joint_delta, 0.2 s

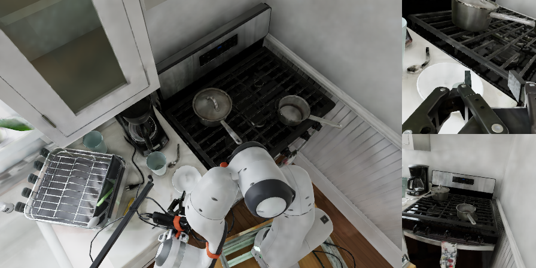R joints 10 31 69 -141 -75 71 -28, 293 263 136, 77 -57 -29, -53 -82 21, 51. Camera 50 316 1198, 41 -16 -90, -37 -93 0

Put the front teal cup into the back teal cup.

R307433642421390653289496
